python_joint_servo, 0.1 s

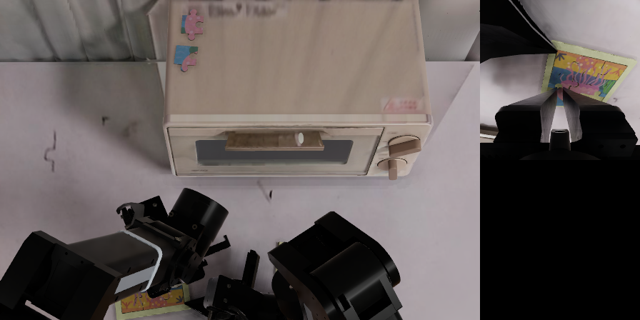R joints 32 146 37 84 -41 -18, 271 61 12, 23 91 -34, -97 24 0, 0. L joints -33 117 57 -20 -14 -50, 319 94 28, 23 10 -97, -36 93 1, 7. Camera 7 3 1112, 41 -1 -91, -3 -100 0
right.servo_j([0.553, 2.554, 0.652, 1.464, -0.711, -0.319])
right.gripper.move(0.000)
left.servo_j([-0.582, 2.048, 0.999, -0.344, -0.240, -0.879])
left.gripper.move(0.007)

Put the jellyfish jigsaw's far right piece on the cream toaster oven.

left.servo_j([-0.581, 2.045, 1.004, -0.343, -0.240, -0.879])
left.gripper.move(0.000)
